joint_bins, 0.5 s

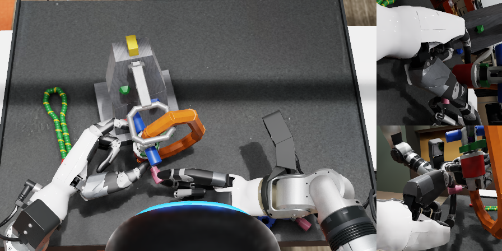R joints -29 -29 23 21 90 64 1, 267 35 104, 23 94 25, 7 24 -97, 12, tips 5 87 180, -5 117 177, -14 82 116, -32 84 115, -51 89 116. L joints -8 28 -15 27 -21 -42 -21, 294 57 147, 15 -98 11, -97 -17 -18, 36, tips -3 -72 184, -12 -126 180, -21 -81 116, -38 -83 114, -56 -87 113. Camera 2 17 861, 42 -3 -91, -1 -100 3

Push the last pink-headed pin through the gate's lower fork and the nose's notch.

124 130 129 132 127 128 129 0 128 128 128 128 128 128 128 128 128 128 128 128 128 128 128 128 128 128 128 128 128 128 0 128 128 128 128 128 128 128 128 128 128 128 128 128 128 128
